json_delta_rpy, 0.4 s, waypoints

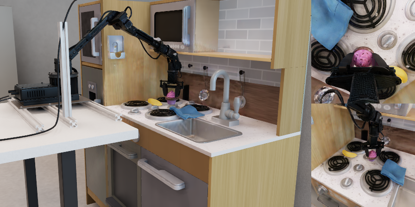R 439 -17 70, -1 1 -100, -59 80 2, 36. Camera -365 -1093 311, 55 81 -21, 83 -56 0

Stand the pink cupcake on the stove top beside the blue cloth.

{"arm": {"position": {"x": -1.9, "y": -4.2, "z": -9.7}, "rotation": {"roll": -0.3, "pitch": 0.0, "yaw": -0.6}, "grip": 0.60}}
